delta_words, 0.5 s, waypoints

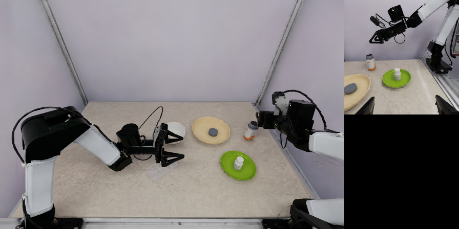R 411 457 559, 2 37 93, -100 1 2, 74. L 31 482 399, 100 -3 -2, -2 0 -100, 79. Camera 653, 0 63 77, 100 0 0

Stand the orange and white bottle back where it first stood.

R left 1 down 9 near 5 tipnear 1 open 1 L open 1
